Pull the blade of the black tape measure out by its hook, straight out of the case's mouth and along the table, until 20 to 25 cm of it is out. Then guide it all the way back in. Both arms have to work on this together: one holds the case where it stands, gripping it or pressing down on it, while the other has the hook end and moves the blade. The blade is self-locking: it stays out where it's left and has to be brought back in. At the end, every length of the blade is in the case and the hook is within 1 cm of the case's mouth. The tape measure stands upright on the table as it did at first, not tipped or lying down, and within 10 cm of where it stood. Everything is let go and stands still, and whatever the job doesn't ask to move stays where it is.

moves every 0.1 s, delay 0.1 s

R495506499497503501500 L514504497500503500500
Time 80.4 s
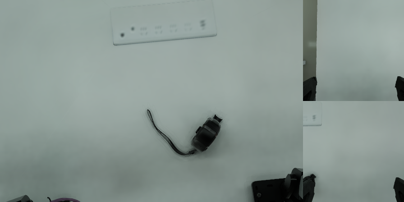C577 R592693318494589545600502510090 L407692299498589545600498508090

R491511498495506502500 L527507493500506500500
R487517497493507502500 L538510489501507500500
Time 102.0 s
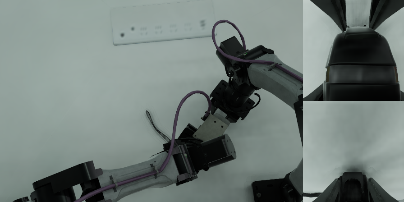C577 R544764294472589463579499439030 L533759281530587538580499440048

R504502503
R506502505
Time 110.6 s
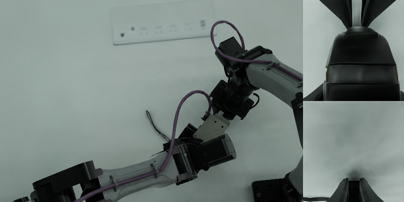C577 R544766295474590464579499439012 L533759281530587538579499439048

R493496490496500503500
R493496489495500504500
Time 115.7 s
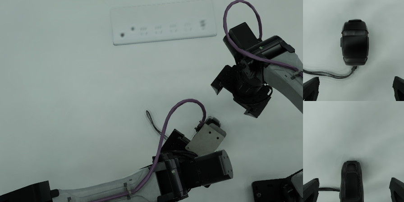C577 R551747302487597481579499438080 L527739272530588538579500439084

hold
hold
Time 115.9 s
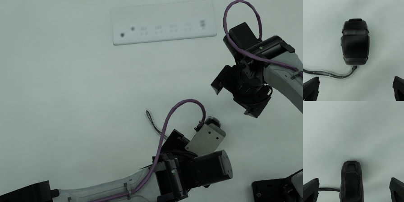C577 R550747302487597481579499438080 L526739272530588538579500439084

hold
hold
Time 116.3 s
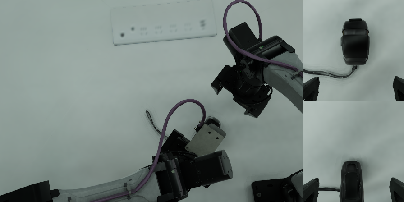C577 R550747302487597481579499438080 L526739272530588538579500439084

hold
hold
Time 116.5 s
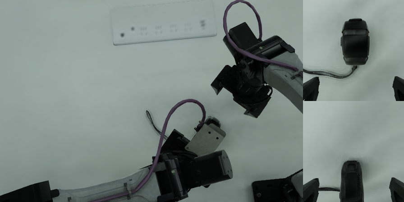C577 R550747302487597481579499438080 L526739272530588538579500439084

hold
hold
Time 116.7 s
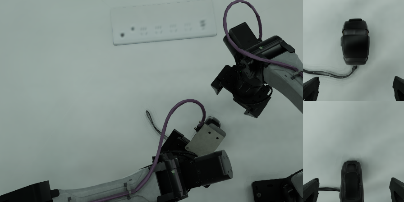C577 R550747302487597481579499438080 L526739272530588538579500439084

hold
hold
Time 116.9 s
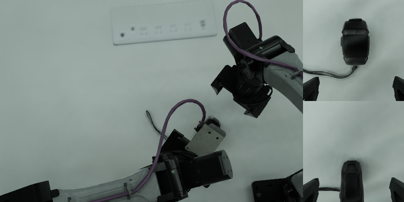C577 R550747302487597481579499438080 L526739272530588538579500439084

done
